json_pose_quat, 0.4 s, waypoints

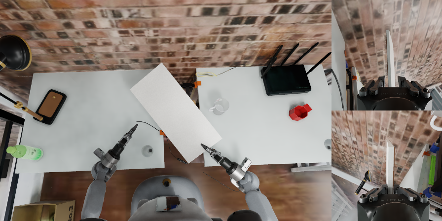R 313 -185 129, 64 76 15, 37 -13 -92, 12. L 418 148 143, 73 -63 27, -35 0 94, 31. Camera 168 5 1148, 31 -1 -95, -4 -100 0
{"right": {"position": [0.313, -0.185, 0.129], "rotation": [0.653, -0.642, 0.106, -0.388], "gripper": 0.012}, "left": {"position": [0.418, 0.148, 0.143], "rotation": [0.681, 0.577, 0.185, 0.411], "gripper": 0.031}}

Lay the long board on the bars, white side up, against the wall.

{"right": {"position": [0.357, -0.132, 0.055], "rotation": [0.568, -0.596, 0.337, -0.457], "gripper": 0.000}, "left": {"rotation": [0.681, 0.577, 0.185, 0.410], "gripper": 0.032}}
